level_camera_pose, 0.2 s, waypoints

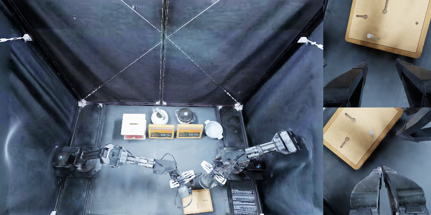R 273 1118 95, -33 87 -37, -72 3 70, 0. L 188 1145 69, 52 77 -37, -85 40 -35, 40. Camera 1235, 2 89 45, 100 -2 0
R568779274467587463428503570000 L547786267552577463415540465040

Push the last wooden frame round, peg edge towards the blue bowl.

R570782274467588466430501571000 L550786258553575462416545471040
